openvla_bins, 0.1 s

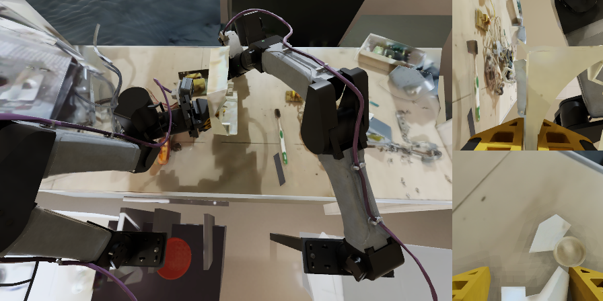R 7 -291 681, -44 -19 88, 79 -54 28, 56. L -15 -97 468, 95 -27 16, 6 -33 -94, 5. Camera 548, -2 -36 -93

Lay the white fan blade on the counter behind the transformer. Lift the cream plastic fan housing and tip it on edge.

128 128 128 128 128 128 156 128 128 128 128 128 128 0
